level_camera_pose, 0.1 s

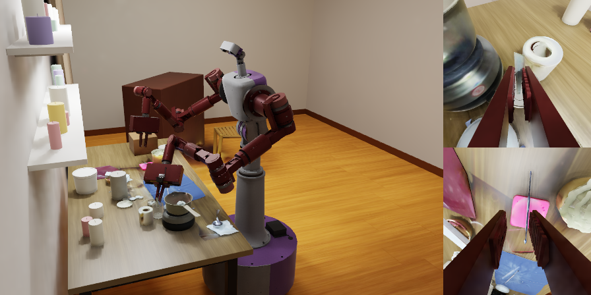R -444 749 2097, -11 97 -22, 79 22 57, 21. L -272 789 1516, -13 64 -75, -98 0 17, 7. Base. Head 0 57. Camera 873, 0 34 94, 100 0 0
R389687774489597478579522557021 L432697629487564425402500517007 B500500500 E500500

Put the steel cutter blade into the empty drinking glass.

R389687774489597478579522557022 L432697629487564425402500518022
